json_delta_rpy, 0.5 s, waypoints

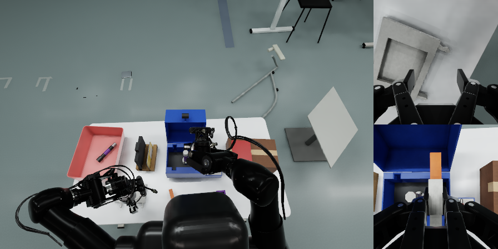R 433 -54 247, 50 -2 -86, -4 -100 0, 19. L 214 269 66, -8 -2 -100, -93 -35 8, 65. Camera 32 2 1157, 49 -1 -87, -3 -100 -1

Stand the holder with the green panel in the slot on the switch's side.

{"right": {"position": {"x": 0.8, "y": -1.1, "z": -0.3}, "rotation": {"roll": -0.3, "pitch": -0.1, "yaw": 0.1}, "grip": 0.00}, "left": {"position": {"x": 34.5, "y": 102.9, "z": -5.6}, "rotation": {"roll": 6.3, "pitch": -3.1, "yaw": -23.1}, "grip": 0.75}}
